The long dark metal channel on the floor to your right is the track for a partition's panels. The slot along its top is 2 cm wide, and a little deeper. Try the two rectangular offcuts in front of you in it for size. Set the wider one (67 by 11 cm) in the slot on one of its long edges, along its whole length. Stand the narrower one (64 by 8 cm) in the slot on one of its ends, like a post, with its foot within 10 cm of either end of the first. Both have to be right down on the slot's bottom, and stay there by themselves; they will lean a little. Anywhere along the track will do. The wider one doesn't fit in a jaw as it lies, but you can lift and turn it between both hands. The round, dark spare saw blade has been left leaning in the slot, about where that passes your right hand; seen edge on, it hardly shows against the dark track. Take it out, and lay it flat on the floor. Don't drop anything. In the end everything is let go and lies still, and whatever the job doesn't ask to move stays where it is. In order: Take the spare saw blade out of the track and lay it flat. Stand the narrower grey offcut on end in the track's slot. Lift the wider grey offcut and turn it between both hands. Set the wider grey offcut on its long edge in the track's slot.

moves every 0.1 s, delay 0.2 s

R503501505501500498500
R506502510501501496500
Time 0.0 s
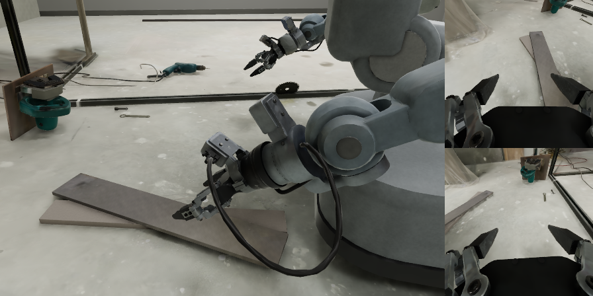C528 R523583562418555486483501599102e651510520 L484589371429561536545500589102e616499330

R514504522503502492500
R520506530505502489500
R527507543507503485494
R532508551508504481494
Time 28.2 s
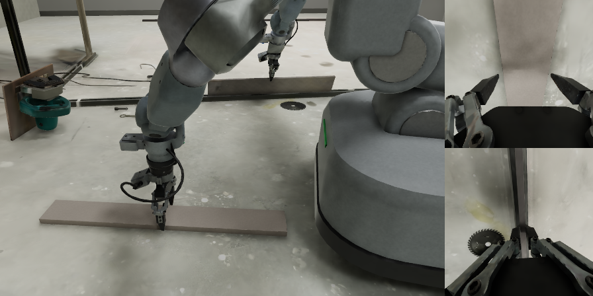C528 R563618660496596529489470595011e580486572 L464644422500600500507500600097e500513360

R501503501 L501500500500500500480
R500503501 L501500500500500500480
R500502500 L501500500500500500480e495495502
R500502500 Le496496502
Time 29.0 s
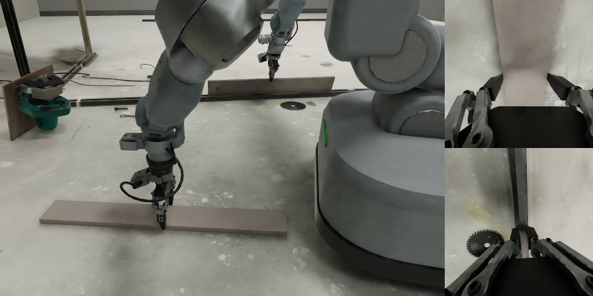C528 R563619661496596529489471595011e579489571 L464643422499600500507500600083e499512360

R500503499
R500503499
R500502499
R500502499
R500503499
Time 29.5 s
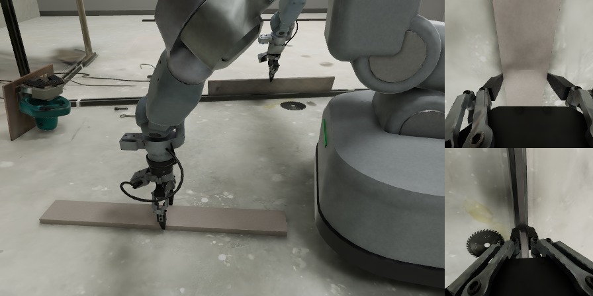C528 R563619661496596529489471595011e579489571 L464643422499600500507500600083e499511359

R500503499
R500502498500500499514 L500490500
R501502497500500499512 L500479500
R501502495500500500531 L497467502
R501501493499500500524 L493459505
R501490491499500500529 L495457509
R500481488499499500517 L497457511
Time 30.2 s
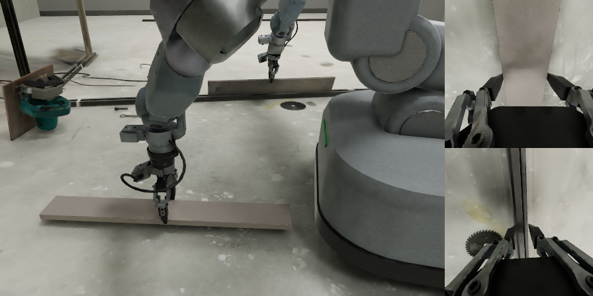C528 R564619661496595530489469595039e581484572 L466634421501600499508501600083e498507355

R497468477497499501534 L499462516503504502490
R493461466496499502527 L499467518505507503490
R480469452491494508520 L501473518507511504490
R470482441487490512507 L501477517510514506490
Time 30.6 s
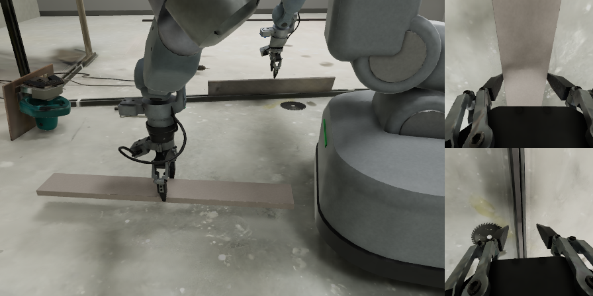C528 R566608658498595531488469594068e588472575 L467621425500600501511499599083e497502350

R469488437486489512500 L502479518510515506490
R471487440487489512500 L505479518510516505490
R472487441488488512500 L505479523510516506490
R473487442488489512500 L504479522510515506490e497483491
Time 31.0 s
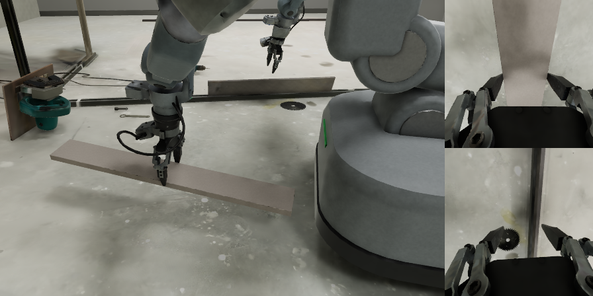C528 R557599638481597515479481596081e605460575 L468613431495599514531488594083e498497343

R474487442488489511506 L506479524510515505490e495481493
R475487443488488511506 L504479522510516506490
R476486443488488511506e504493499 L504479522510516506490
R477487443488489511500e500493500 L506480522510515506490
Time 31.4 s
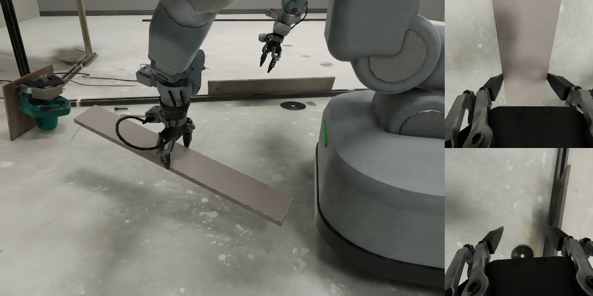C528 R546593613463593493464492593085e614457572 L472605441492595532555478580083e498491339

R480488442488489510500 L505479524510515506490e494484498
R482488442488489509500 L504479524510515506490e492483500
R480487443488489510505 L502479523510516506490
R479487443488488510505 L503480523510515506490
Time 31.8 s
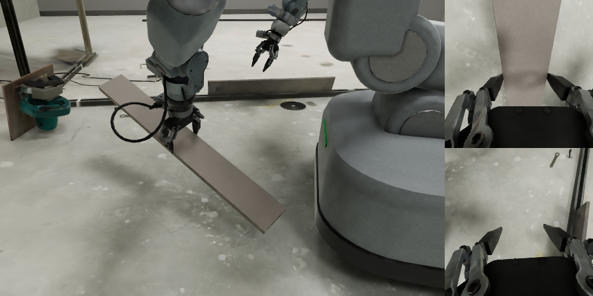C528 R536587592451583473451499587087e614456572 L476598449495589546573472562083e497487337

R481489442488488510505 L504480522510514506490
R480488443488488510500 L504479523510515506490
R482489442488488509500 L504478524510515506490e493490504
R481488443488488510500 L502478524511515506490
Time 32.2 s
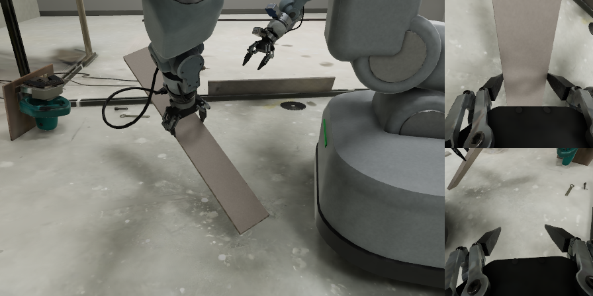C528 R527581574445570455439503579092e611457573 L479592456499582557586471543083e496484337

R482488442488488510500 L502479524511515506490
R482489443488488509500 L502480523510515506490
R482488443488488509506 L503479523510515506490
R482488444489488510506e482522501 L503479524510515506490
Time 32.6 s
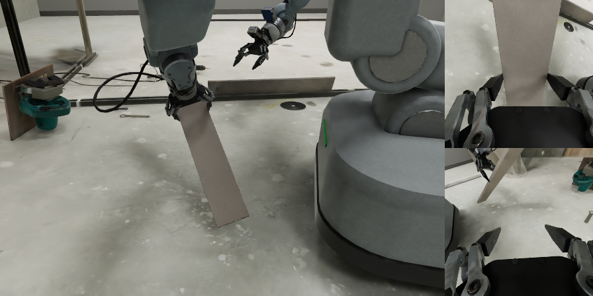C528 R517575550444551434425504566093e603463575 L483584466509573568595474515083e493481340

R483488446489488510506e487528499 L503479524510515506490
R482486446488489510500 L503479524511515506490
R482485451490491509500 L502479523511515506490e494505512
R484485457492493507500 L502480523510515506490e494506514
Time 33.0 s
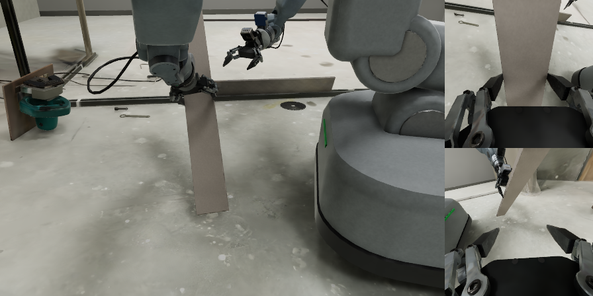C528 R510570530449534421416502554098e597470575 L486578474519565573598480493083e490481344

R486484463496496504500 L502478525511515506490
R487483464 L502477525511515506490
R486480466 L501479522510514506490
R486478467 L500480521509512505490
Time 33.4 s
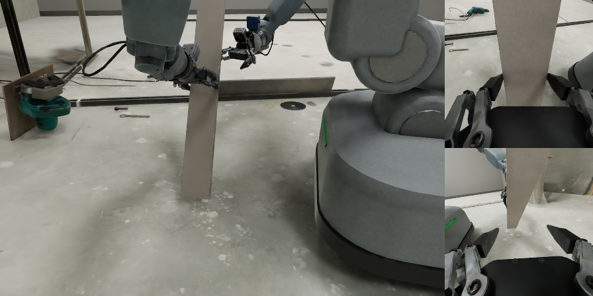C528 R502564514453524415413499548099e595478574 L490571483534556576593490466083e487483351

R488480471e505503499 L498485516507508504490
R491482474e506504499 L497489511505505503490
R496489484 L496492506503502502490
R501495491 L496493505
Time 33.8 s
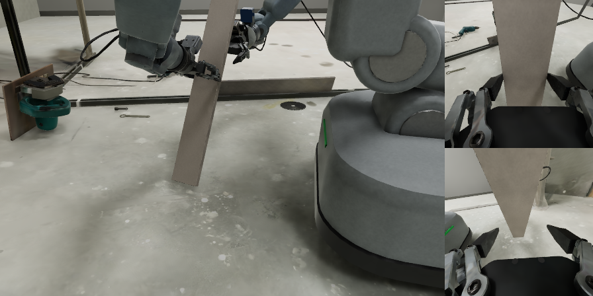C528 R497558505453524415412499548099e596477574 L492567488541551576589498454083e485483356

R502500497 L496493504
R503500497 L496494504
R503500497 L496494504
R502500497 L497495503
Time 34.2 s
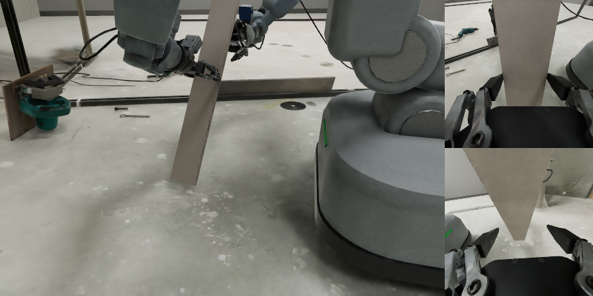C528 R496556502453523415412499548099e596477574 L491566488541550576588499453083e485483357

R502500498 L499497502
R501500498 L500498501
hold
hold
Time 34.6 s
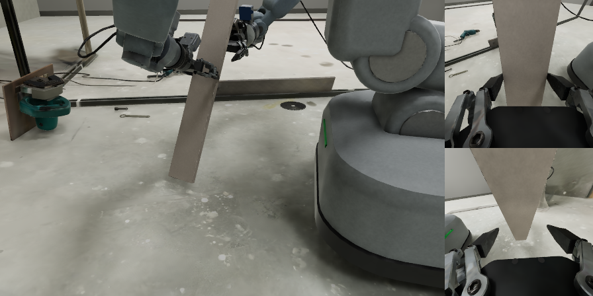C528 R496556502453523415412499548099e596477574 L491565489541550576588500453083e485483357

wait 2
R498499492
R495498484
R491495476
R488493474499500500500
R488492476
R489492480
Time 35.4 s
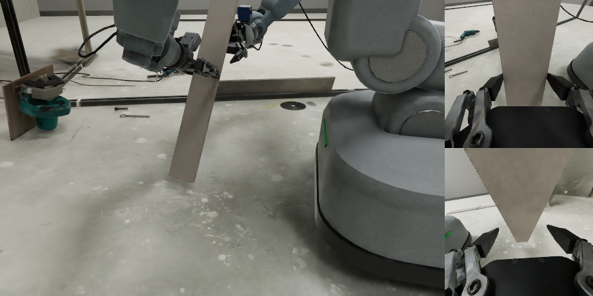C528 R494556494454524415412500548099e595479574 L491565489541550576588500453083e485483357

R493495490499500501463e500508498
R497496497499500501463e502506498
R500500501500500500471
R500502501501500499480
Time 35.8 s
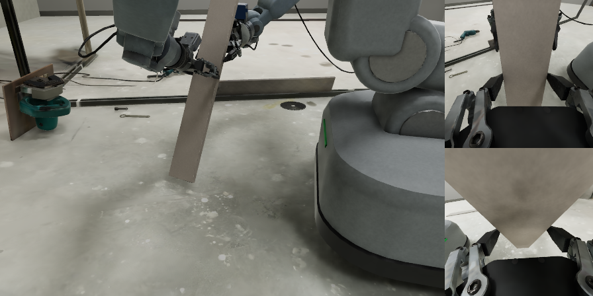C528 R491553489454522414412499547087e594481573 L491565489541550576588500453083e485483357

R500502501500500499480
R500502501500500500480
R500502501
hold
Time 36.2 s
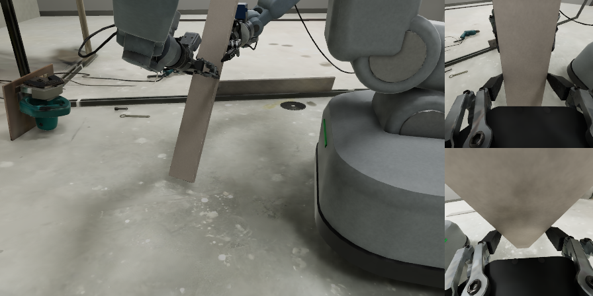C528 R491553489454522414412499547083e594482573 L491565489541550576588500453083e485483357

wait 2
L500500500500500500520
L500500500500500499520
L500501500499500499516
R497492498 L501505498498500500505
R497492498 L501504498
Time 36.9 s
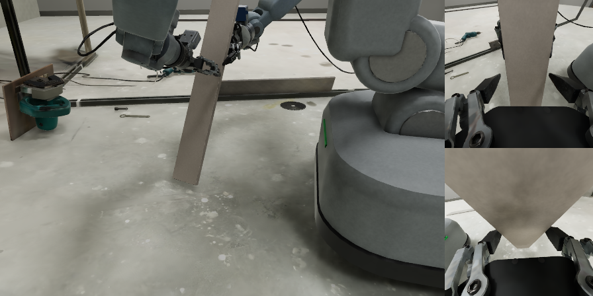C528 R492556490454524414412501547083e594482573 L490564490541549577588500453100e485483357

R498494498 L500503499
R499496499 L500502499
R499498500 L497498493
L494494488
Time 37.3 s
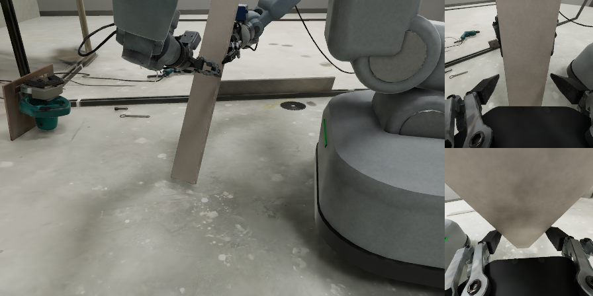C528 R492555489454523414412500547083e594482573 L491564489541550576588500453101e485483356

R497498507501503499490 L488486478
R496496513503505497490 L485479471
R492493525506509494490 L481476468
R489489534507513492490 L482476469e511491474
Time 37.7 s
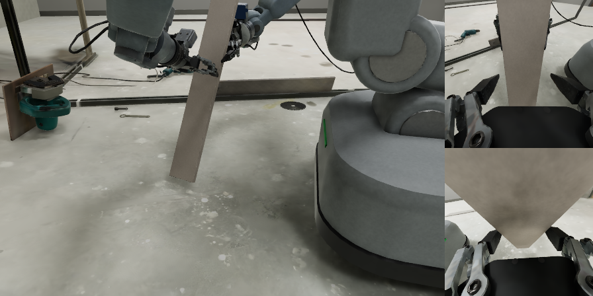C528 R490554492451525416414501550083e596478573 L487560481541551576588499453101e486480351

R486486543508516491490 L486481477e510496480
R486485546509517491490 L490487484
R485484547510518490490 L497494492
R485483548510518490490 L498497497
